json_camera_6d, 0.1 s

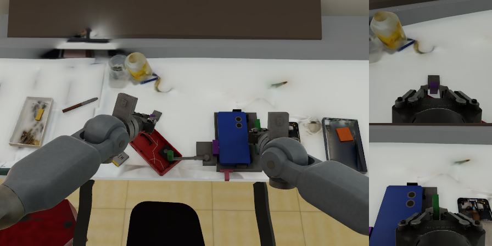R 212 19 1088, 0 -20 98, 100 1 0, 12. L -98 -15 1131, 27 -14 95, 92 33 -21, 23. Camera 965, 0 -54 -84
{"right": {"position": [0.212, 0.019, 1.088], "rotation": [0.006, -0.981, -0.195, 1.000, 0.006, -0.001], "gripper": 0.012}, "left": {"position": [-0.098, -0.015, 1.131], "rotation": [0.279, -0.935, -0.221, 0.922, 0.325, -0.212], "gripper": 0.023}}

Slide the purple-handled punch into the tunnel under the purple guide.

{"right": {"position": [0.212, 0.019, 1.088], "rotation": [0.006, -0.981, -0.195, 1.000, 0.006, -0.001], "gripper": 0.000}, "left": {"position": [-0.098, -0.015, 1.131], "rotation": [0.280, -0.934, -0.221, 0.921, 0.326, -0.212], "gripper": 0.000}}
